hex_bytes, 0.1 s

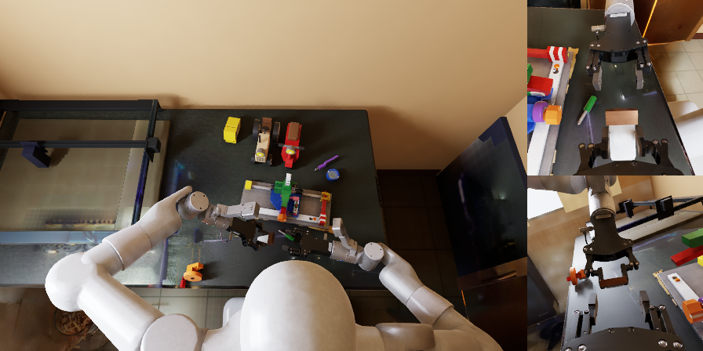R 78 1080 275, -98 -1 21, 20 26 95, 50. L -6 1088 284, 79 58 -21, -13 -18 -97, 31. Camera 1191, 0 91 42, 100 0 0

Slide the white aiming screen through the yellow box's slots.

7FA7F48208227F57C84B1800800800800800800FFF
